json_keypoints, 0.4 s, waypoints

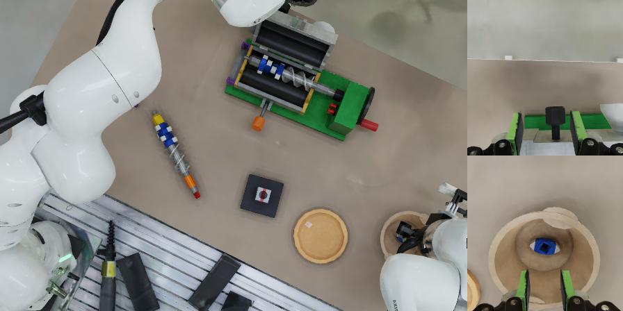R 409 -362 94, 0 0 -100, 0 -100 0, 32. L 749 126 177, 21 1 -98, 6 -100 0, 50. Camera 275 16 1325, 10 5 -99, 44 -90 0
{"right": {"points": [408.5, -361.8, 214.3, 408.9, -336.3, 94.2, 409.0, -388.4, 94.4]}, "left": {"points": [724.0, 125.1, 294.6, 750.7, 91.5, 177.2, 746.9, 161.2, 177.2]}}

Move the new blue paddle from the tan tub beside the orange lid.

{"right": {"points": [411.3, -362.5, 214.3, 394.7, -342.8, 94.3, 427.4, -382.7, 94.3]}, "left": {"points": [724.1, 125.0, 294.5, 750.9, 91.3, 177.1, 747.0, 161.2, 177.1]}}
